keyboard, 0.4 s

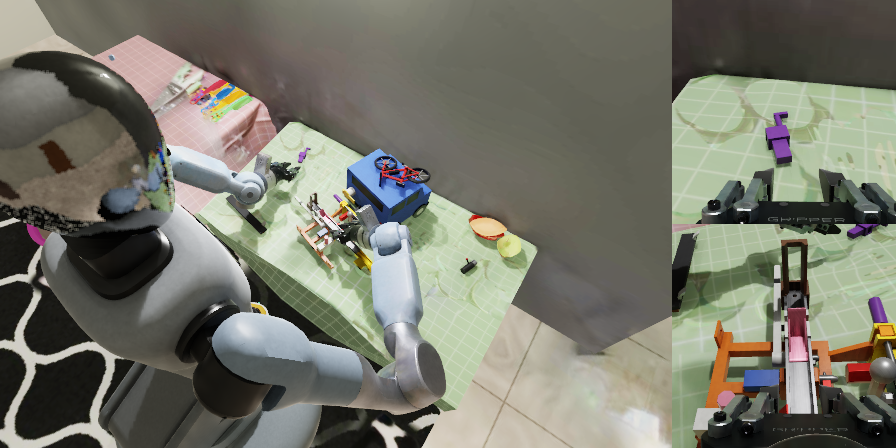R 1 1055 668, -47 69 55, 79 5 62, 33. L -147 1076 949, 38 53 76, 89 1 -45, 37. Camera 1122, 0 84 55, 100 0 0

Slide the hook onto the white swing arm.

L> d1 f8 w7 q6 l1 x1
